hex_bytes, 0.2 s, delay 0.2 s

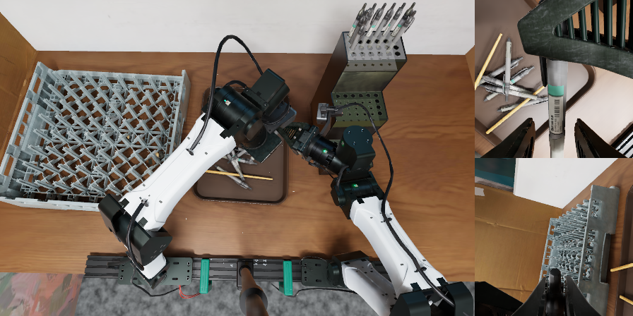R 96 633 304, -78 16 60, 30 94 14, 10. L 54 643 261, 27 95 13, 67 -9 -74, 27. Camera 906, -1 94 34, 100 1 0

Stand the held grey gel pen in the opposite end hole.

9FD7686CA6DA8B664FFFF7EC81481E8037EF80FAF1
